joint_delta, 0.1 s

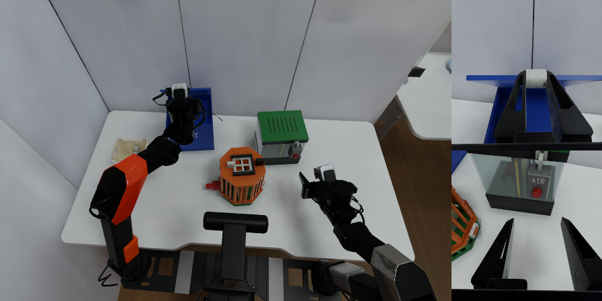R joints 18 68 -23 -25 -2 0, 287 -243 160, 90 26 -35, 28 -96 1, 49. L joints -31 106 -82 -23 38 -1, 482 176 312, 99 13 -5, 13 -99 1, 20. Camera -150 5 933, 55 3 -84, 6 -100 0

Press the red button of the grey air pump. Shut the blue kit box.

R498501497502502500501 L474463569520524467480
